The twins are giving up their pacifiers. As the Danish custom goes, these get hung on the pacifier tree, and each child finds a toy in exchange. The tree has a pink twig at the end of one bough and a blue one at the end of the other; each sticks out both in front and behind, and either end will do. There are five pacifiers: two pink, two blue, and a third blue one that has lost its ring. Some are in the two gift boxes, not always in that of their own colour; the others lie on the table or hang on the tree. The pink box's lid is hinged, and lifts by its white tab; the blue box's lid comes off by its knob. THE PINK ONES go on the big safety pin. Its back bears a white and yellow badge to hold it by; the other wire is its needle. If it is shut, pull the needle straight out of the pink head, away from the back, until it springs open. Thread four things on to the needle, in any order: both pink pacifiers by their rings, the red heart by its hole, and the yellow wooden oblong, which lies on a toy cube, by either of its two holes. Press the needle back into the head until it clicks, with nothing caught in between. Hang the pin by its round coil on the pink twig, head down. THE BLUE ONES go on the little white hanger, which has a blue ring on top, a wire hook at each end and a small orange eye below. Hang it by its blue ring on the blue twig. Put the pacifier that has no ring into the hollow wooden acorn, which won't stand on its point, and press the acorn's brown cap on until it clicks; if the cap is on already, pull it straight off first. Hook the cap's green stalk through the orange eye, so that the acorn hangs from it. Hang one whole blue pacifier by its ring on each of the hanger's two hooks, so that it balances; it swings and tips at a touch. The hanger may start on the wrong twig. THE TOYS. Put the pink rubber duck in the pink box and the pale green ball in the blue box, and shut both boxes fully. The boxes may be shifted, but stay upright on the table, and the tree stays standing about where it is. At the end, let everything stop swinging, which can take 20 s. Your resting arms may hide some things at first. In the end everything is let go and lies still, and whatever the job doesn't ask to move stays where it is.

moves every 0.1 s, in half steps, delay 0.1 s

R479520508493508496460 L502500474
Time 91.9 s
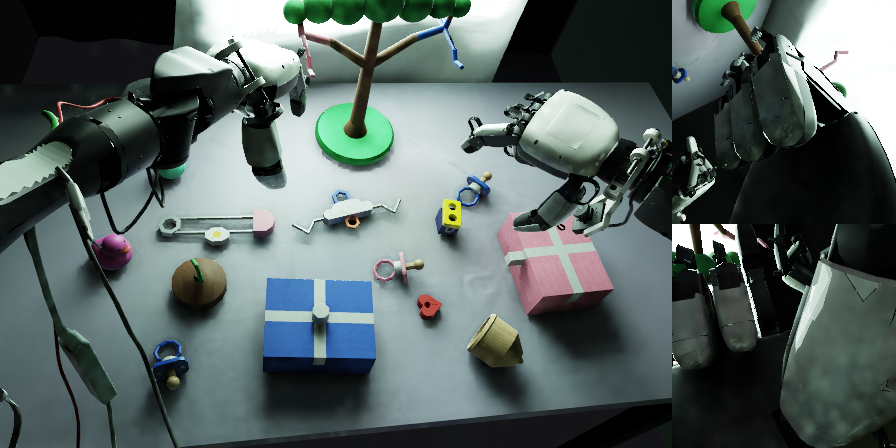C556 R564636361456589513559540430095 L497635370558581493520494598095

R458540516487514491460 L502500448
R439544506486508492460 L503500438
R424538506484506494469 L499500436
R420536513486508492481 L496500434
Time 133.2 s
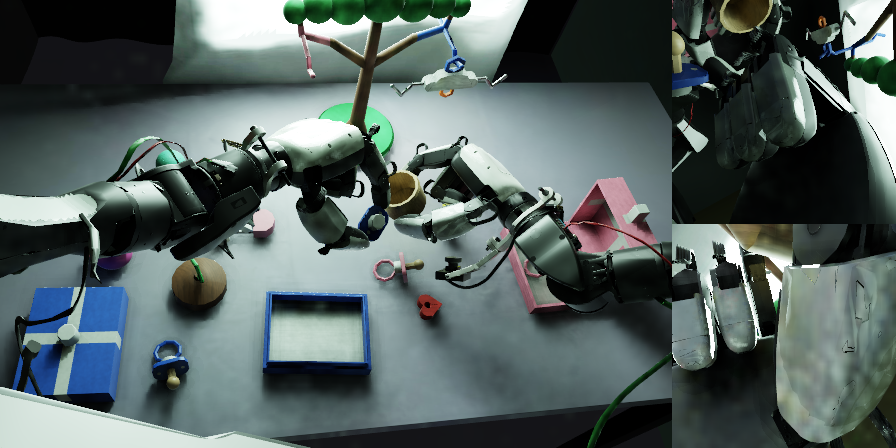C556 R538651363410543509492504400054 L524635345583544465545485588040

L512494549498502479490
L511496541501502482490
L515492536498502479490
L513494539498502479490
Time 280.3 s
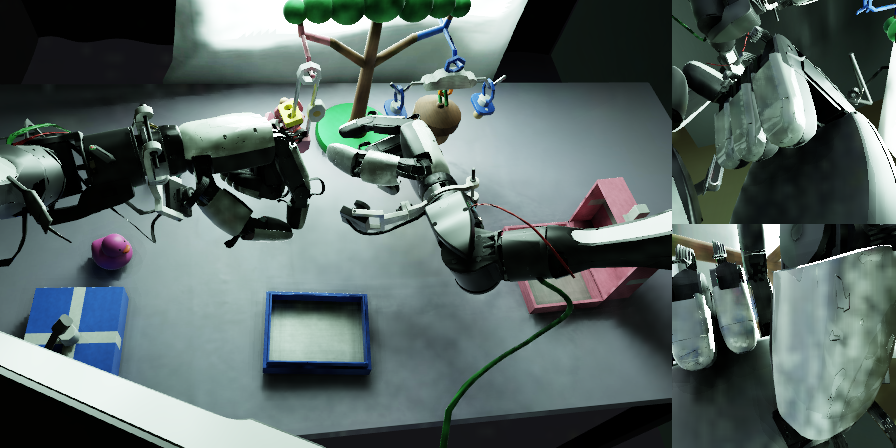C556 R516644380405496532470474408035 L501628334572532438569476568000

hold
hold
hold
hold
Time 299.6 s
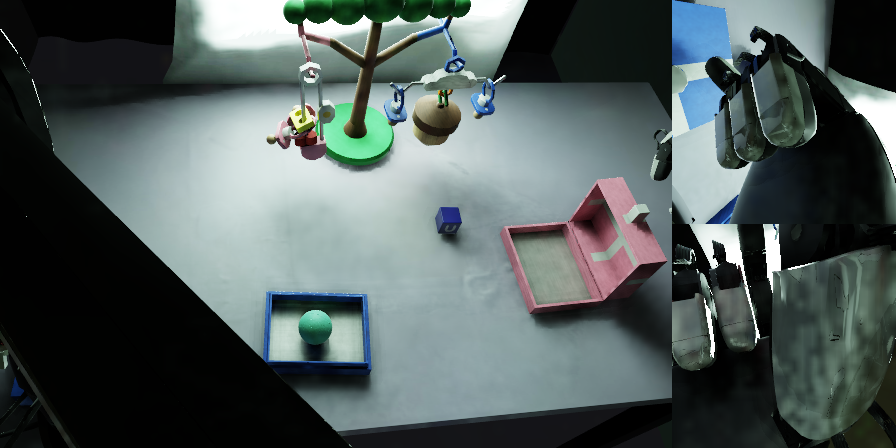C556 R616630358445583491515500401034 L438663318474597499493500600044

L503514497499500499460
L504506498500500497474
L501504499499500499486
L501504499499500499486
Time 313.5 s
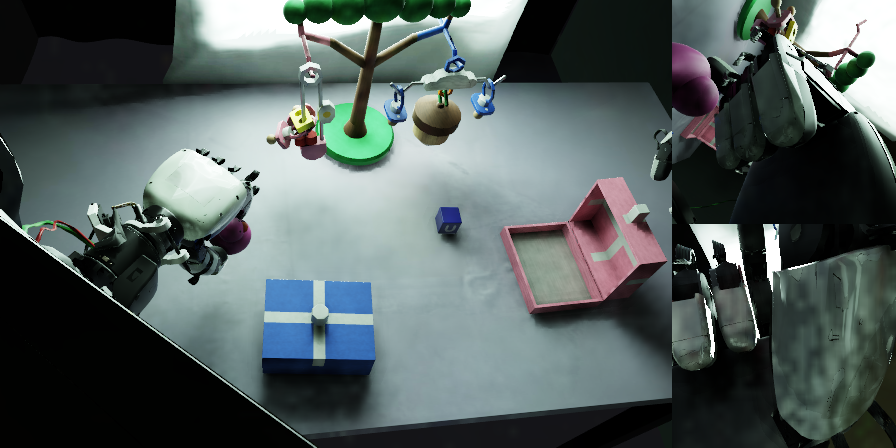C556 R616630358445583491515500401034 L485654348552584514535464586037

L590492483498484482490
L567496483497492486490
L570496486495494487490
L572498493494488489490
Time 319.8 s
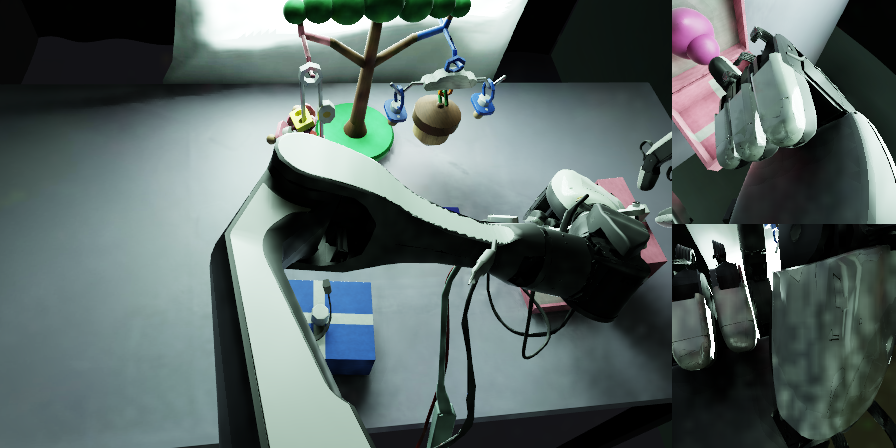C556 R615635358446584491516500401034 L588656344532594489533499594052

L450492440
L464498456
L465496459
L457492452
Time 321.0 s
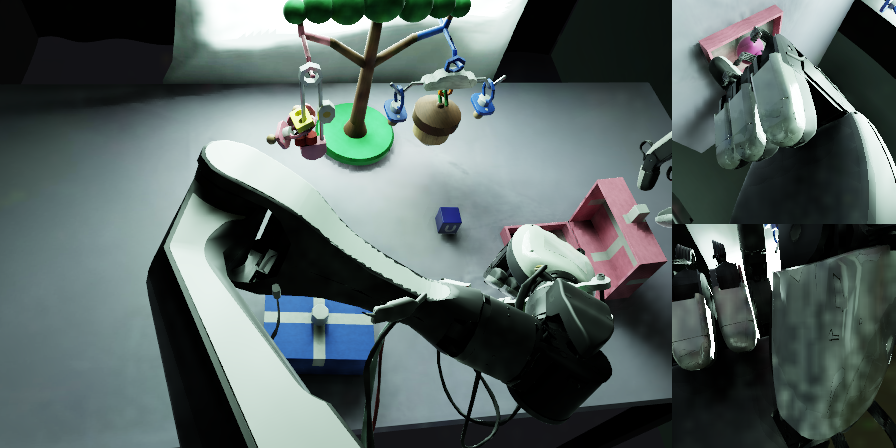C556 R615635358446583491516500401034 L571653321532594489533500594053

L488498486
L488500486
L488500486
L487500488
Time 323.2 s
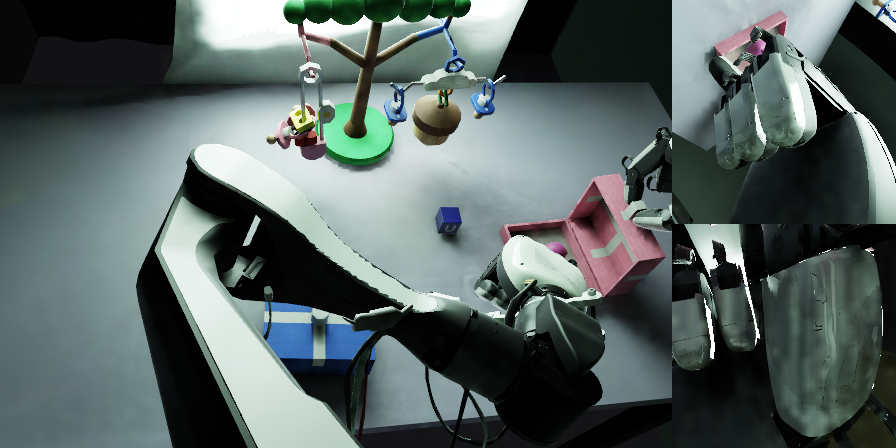C556 R611641358451587495515503401012 L567652317532594489533500594053

R441506481499498472492
R425516474495494485505
R411524469493492493500
R401536468490490502500
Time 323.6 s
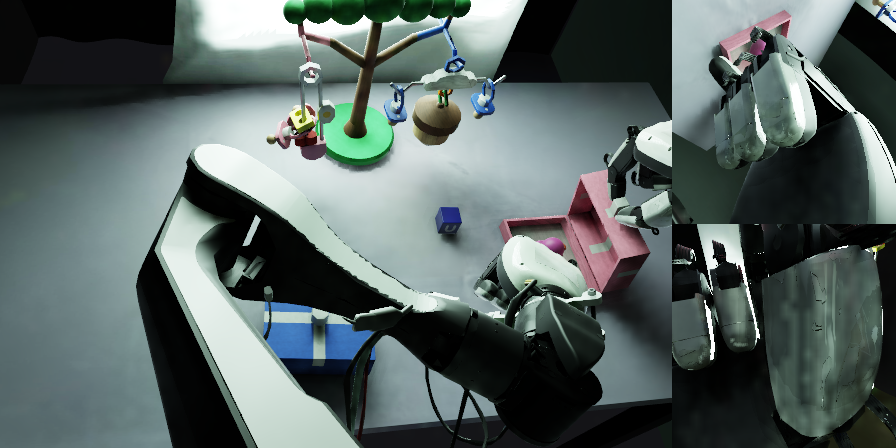C556 R605641359470596502511505401013 L567652317532594489533500594053

R394546467490490507500
R393564463488490510500
R500500500500500500500
R500500500500500500500
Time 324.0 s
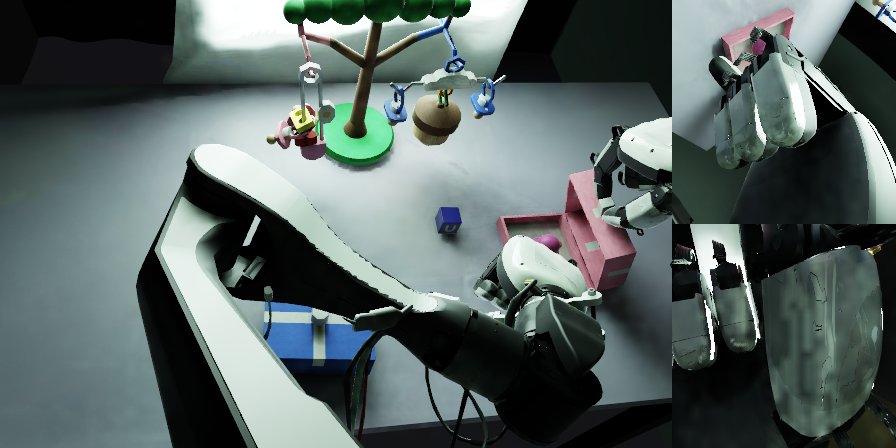C556 R602641358471596503511506401013 L567652317532594489533500594053

R496500507
R499496504
R502496504
R503496506
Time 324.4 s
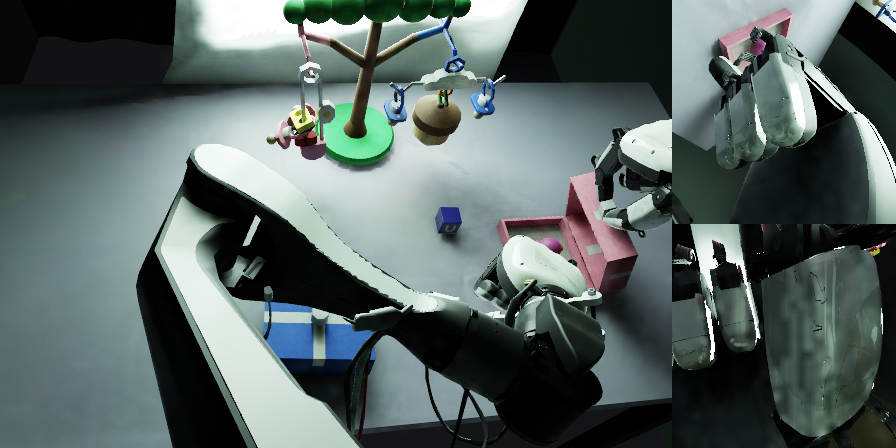C556 R602641358472596502511506401013 L567652317532594489533500594053

R487502505500502500500
R473510502496500502500
R455516499493496502500
R447522495490496502500
R436530490493496504500
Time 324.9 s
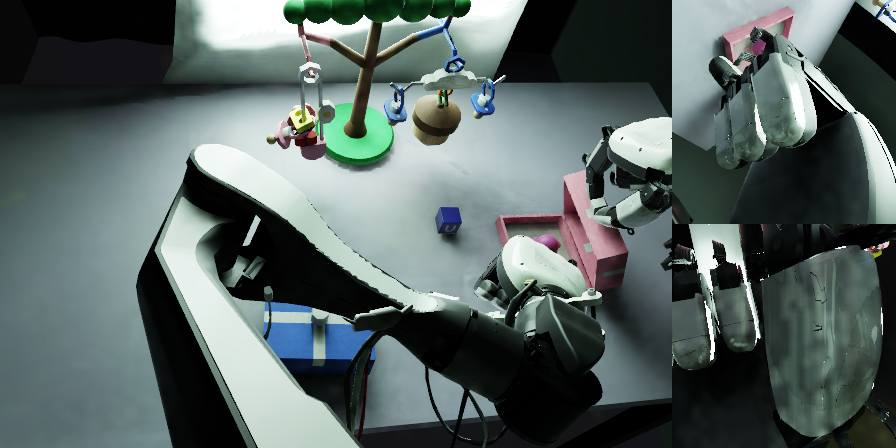C556 R598642359473596502510505401013 L567652317532594489533500594053

R429540488493496504500
R430554484493496502500
R433560481493496502500
R446566482494498500500
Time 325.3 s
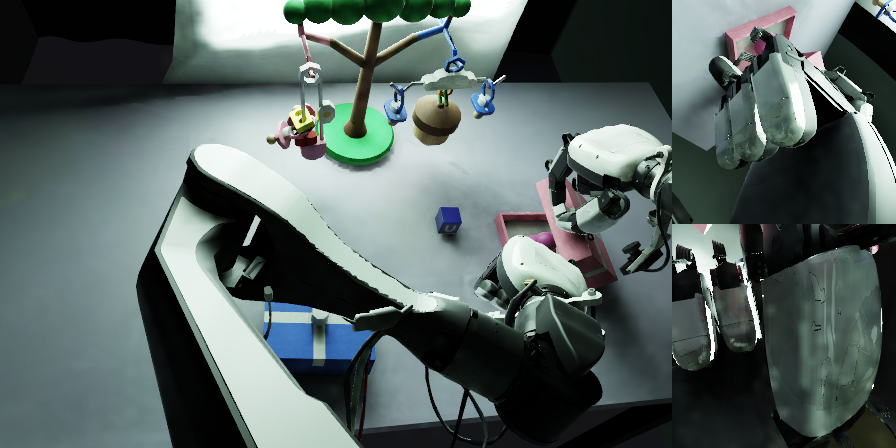C556 R586649358472596501511505401012 L567652317532594489533500594053

R453570483494498500500
R463572484493498499500
R471572484493498499500
R484550485493498499528
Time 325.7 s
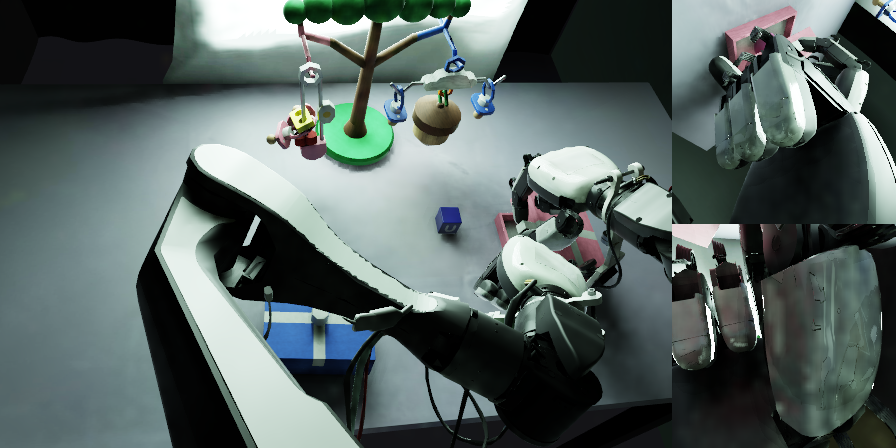C556 R579658358470595501511505401012 L567652317532594489533500594053

R497530489494498497528
R501514493497500497518
R504504498499500499511
R503502500499500499508
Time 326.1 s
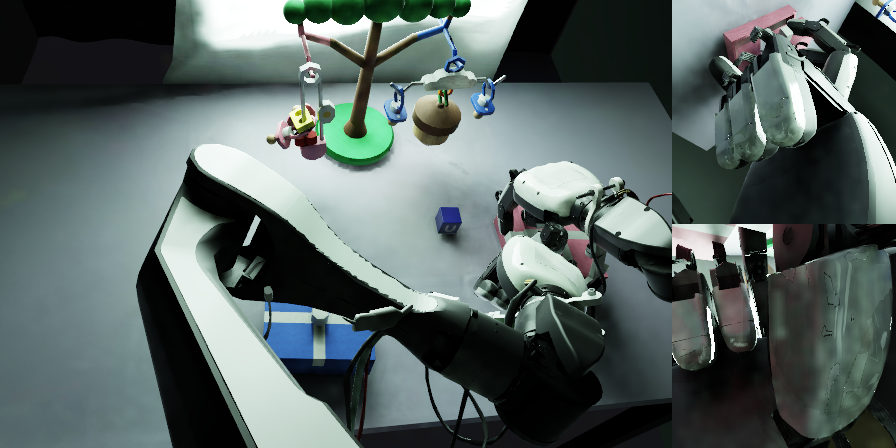C556 R577663356471596498512502401026 L567652317532594489533500594053

R503502500499500499506
R501502501501500499505
R501500501501500499505
R503502500500500500505
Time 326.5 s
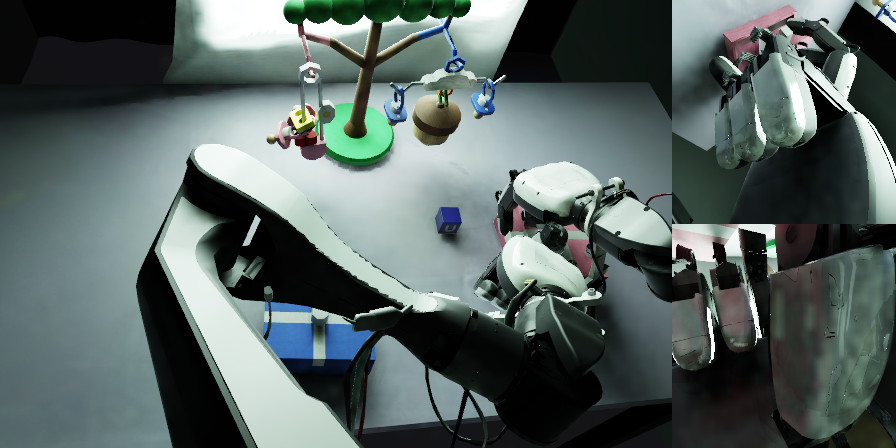C556 R577663356471596498512501401029 L567652317532594489533500594053

R501480499
R499458499
R496440502
R492434506
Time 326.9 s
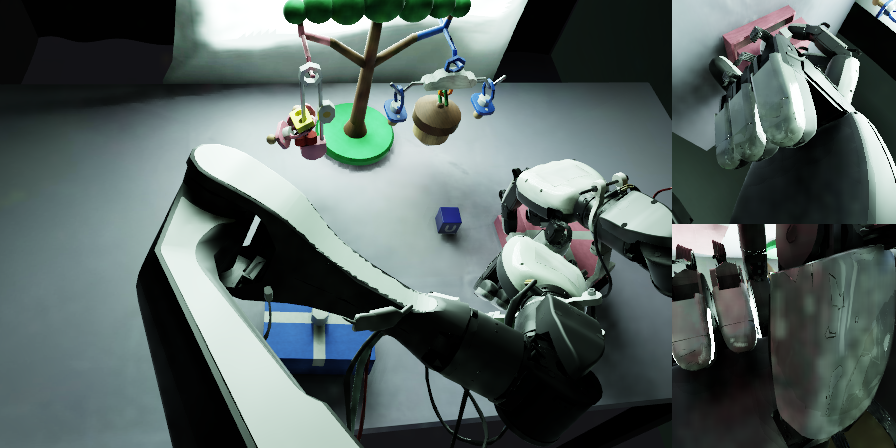C556 R578660355473596496512500401029 L567652317532594489533500594053

R513454507
R536476509
R557492509
R561500508
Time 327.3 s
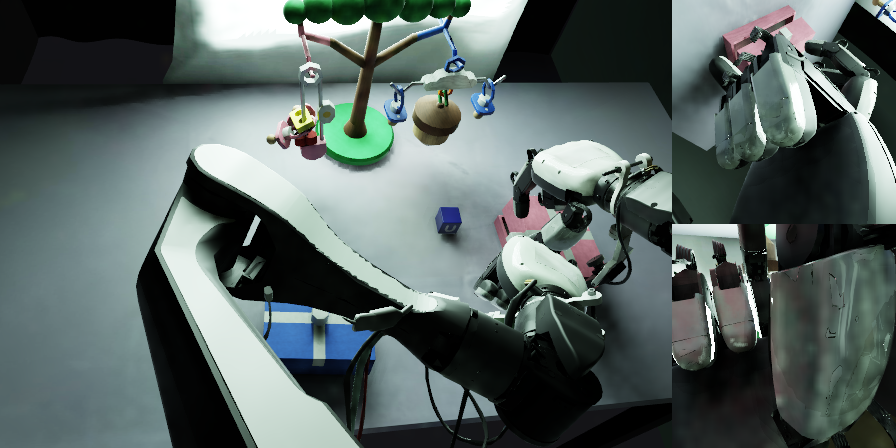C556 R580652356470595498513502401029 L567652317532594489533500594053

R546500507
R527512503
R508522500
R503528497
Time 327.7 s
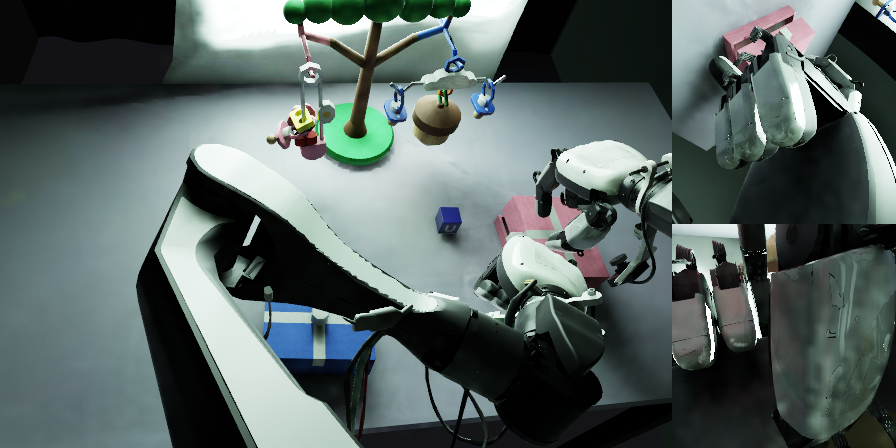C556 R587653357471596499511502401029 L567652317532594489533500594053

R497526497
R497516497
R499514499
R499514499
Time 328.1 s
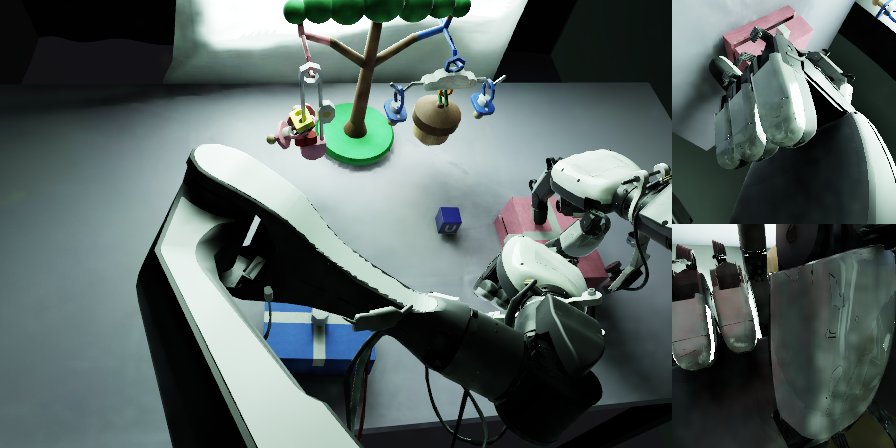C556 R587657357471596498511501401029 L567652317532594489533500594053

R500512500
R500512500
R499514499
R500514500
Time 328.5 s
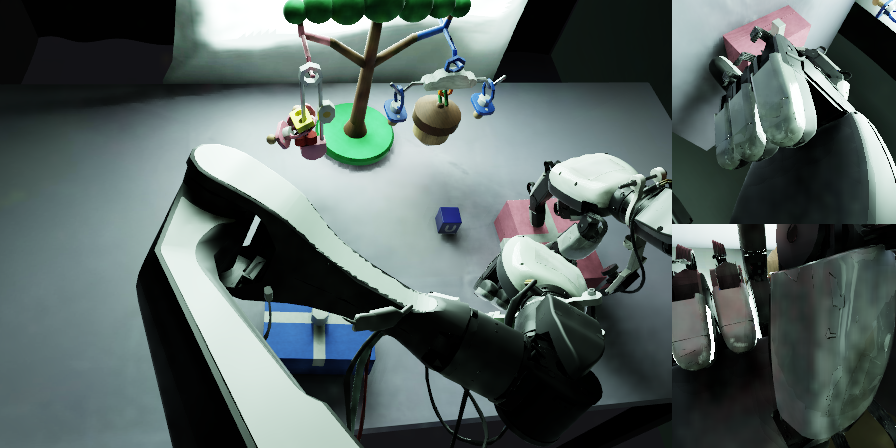C556 R587658357470595499511502401030 L567652317532594489533500594053

R499514499
R500512497
R498512496
R500512494
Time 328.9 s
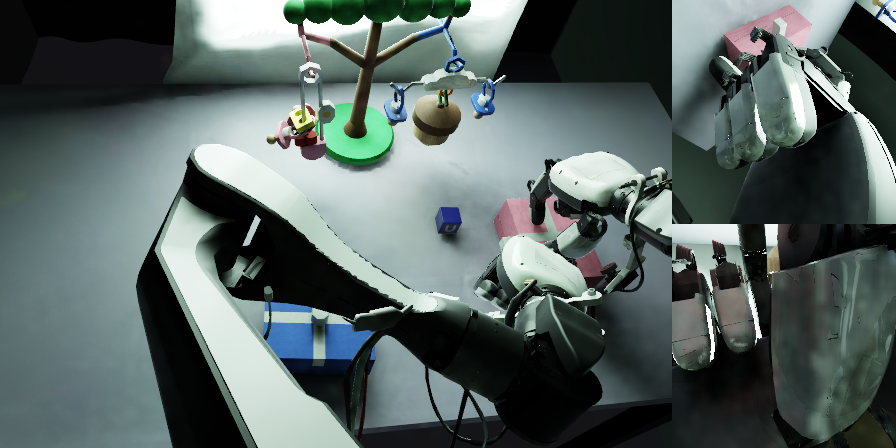C556 R587658358470595500511503401031 L567652317532594489533500594053

R500512494
R500512494
R500512494
R500512494
R498512496
R500512494
R500512494
R500512494
R500512494
R500482494 L490476490500500500540
R500452494 L478452480500500500540
R510434490499498501540 L472432474501500499530
R518424489504500504540 L471428476503500497517
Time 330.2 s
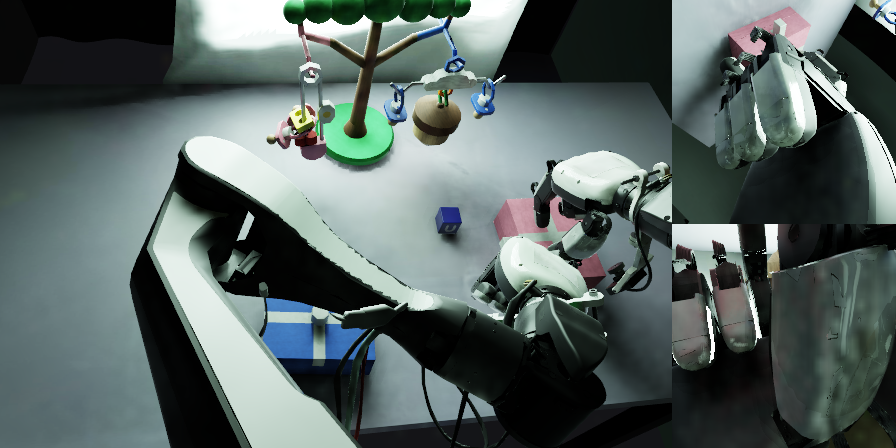C556 R588655356473596496512499401035 L565647314531594487533502594079

R526440489503502503540 L481454485503500497510
R521456492503502503540 L493480496501500499507
R514468494503502503531 L497496500500500500506
R508476494501502501520 L499500501501500501505
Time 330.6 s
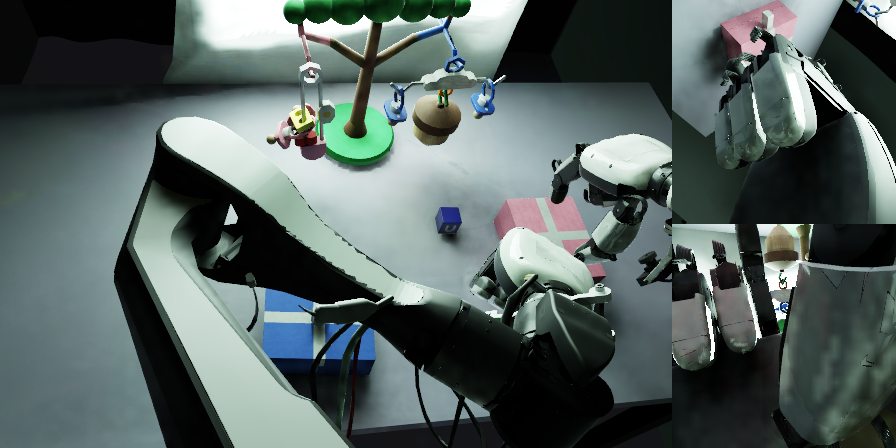C556 R592646354472596497512501401077 L562640311532594488533501594088

R507480496501500501512
R503480497503500503508
R504482496501500501506
R505482494501500501505
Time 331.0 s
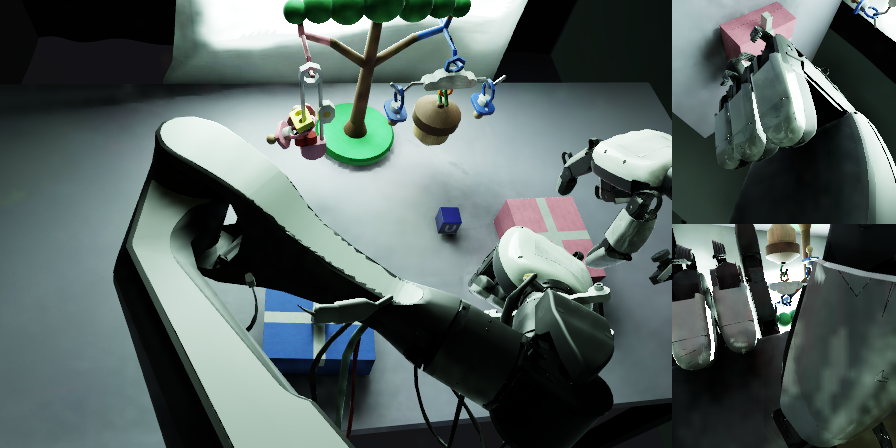C556 R594643353472596498512501401088 L561640312532594489533500595089

R501486496
R501492499
R499496499
R496496499
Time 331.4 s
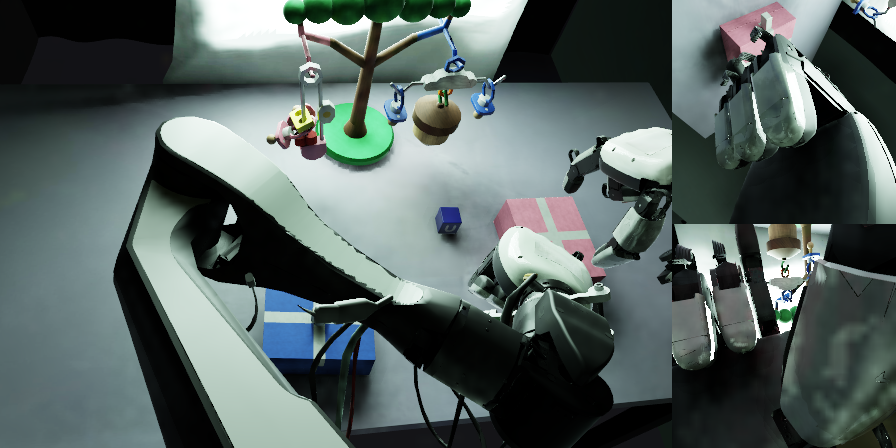C556 R595641353472596498511501401089 L561640312532594489533500595089

R496498499
R494498500
hold
hold
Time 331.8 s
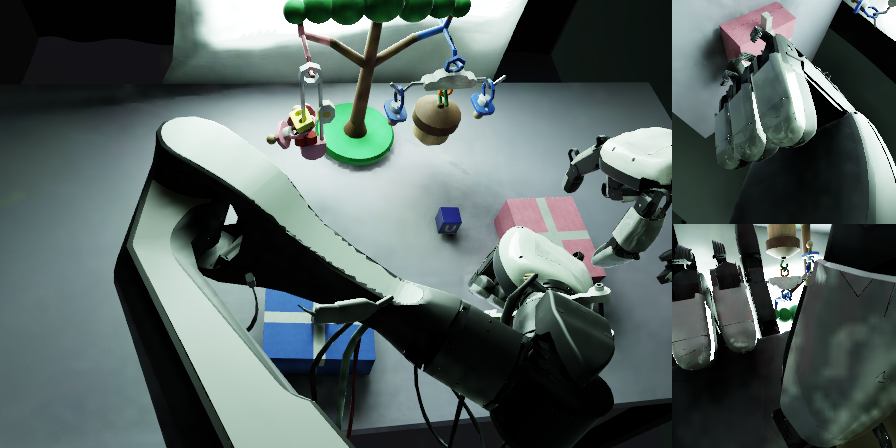C556 R594641352472596498511502401089 L561640312532594489533500595089

hold
hold
hold
hold
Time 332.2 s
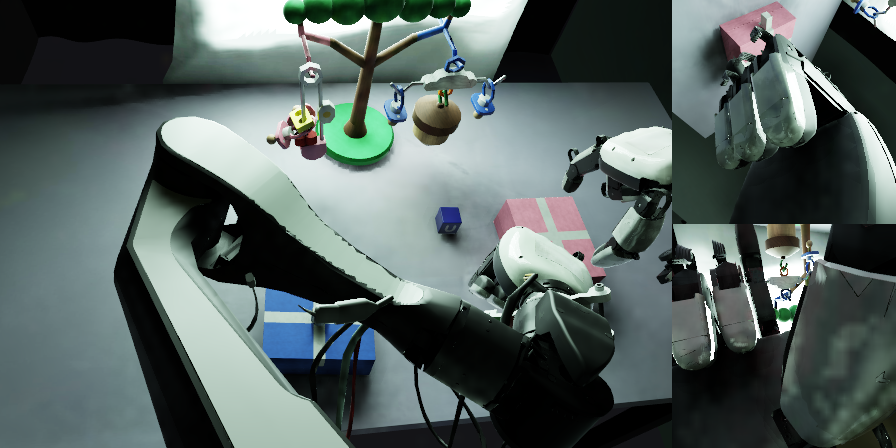C556 R594641352472596498512502401089 L561640312532594489533500595089

hold
hold
hold
hold
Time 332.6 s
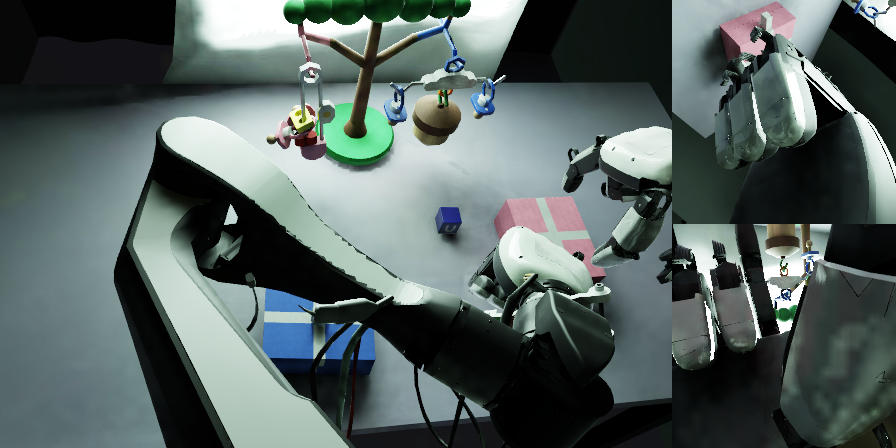C556 R594641352472596498512502401089 L561640312532594489533500595089

hold
hold
hold
hold
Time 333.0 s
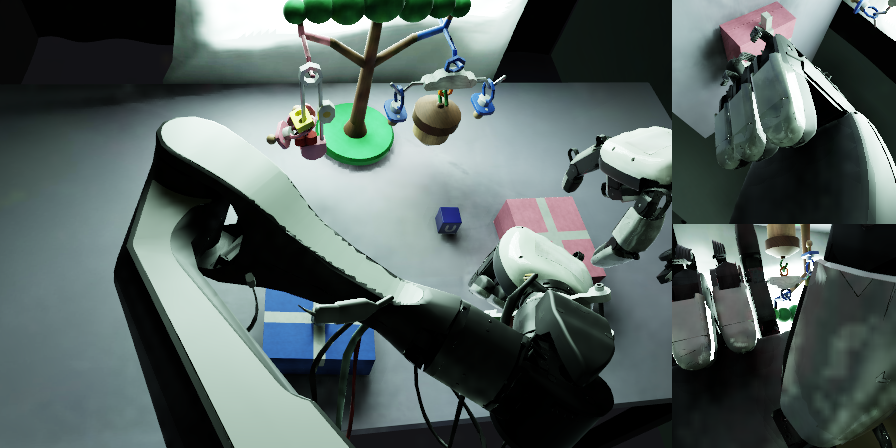C556 R594641352472596498512502401089 L561640312532594489533500595089

done
